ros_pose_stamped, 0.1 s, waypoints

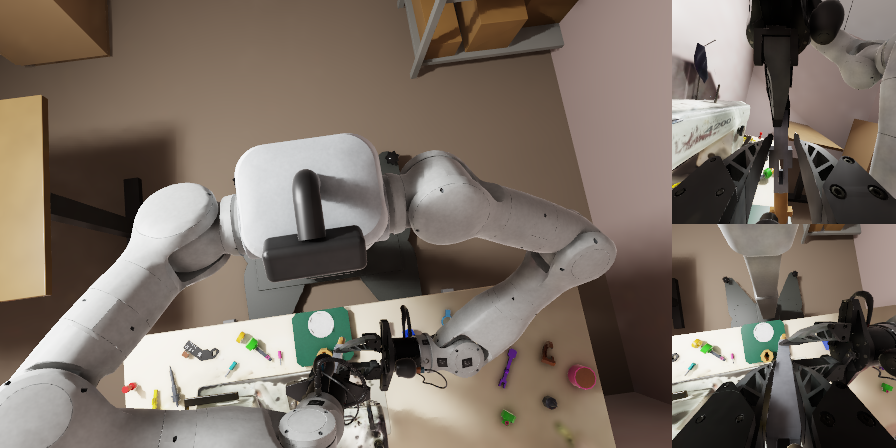R 268 -5 240, -25 17 -95, 16 98 13, 16. L 263 4 218, -9 -99 12, -96 12 26, 34. Camera 113 18 1047, -16 2 -99, 14 99 0
right_pose: {position: {x: 0.2678, y: -0.0054, z: 0.2402}, orientation: {x: -0.071, y: -0.986, z: -0.076, w: 0.130}}
right_gripper: {position: 0.0160}
left_pose: {position: {x: 0.2632, y: 0.0035, z: 0.2181}, orientation: {x: 0.507, y: -0.429, z: 0.426, w: 0.614}}
left_gripper: {position: 0.0335}

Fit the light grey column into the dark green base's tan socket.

right_pose: {position: {x: 0.2678, y: -0.0059, z: 0.2402}, orientation: {x: -0.075, y: -0.986, z: -0.076, w: 0.130}}
right_gripper: {position: 0.0000}
left_pose: {position: {x: 0.2644, y: 0.0151, z: 0.2161}, orientation: {x: 0.508, y: -0.429, z: 0.424, w: 0.615}}
left_gripper: {position: 0.0341}
